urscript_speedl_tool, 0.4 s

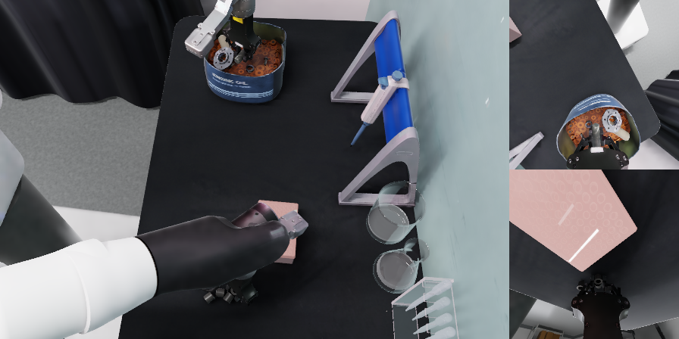R -38 870 204, -11 99 -10, 65 0 -76, 19. L -29 768 725, -1 100 3, -83 -3 55, 16. Camera 888, 0 88 48, 100 0 0

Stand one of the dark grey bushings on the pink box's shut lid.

speedl(in_tool([-0.006, 0.000, -0.049, 0.00, 0.00, 0.00]), a=5) # right
rq_move(255) # right
speedl(in_tool([-0.065, 0.021, 0.006, -0.10, -0.09, 1.06]), a=5) # left
rq_move(255) # left
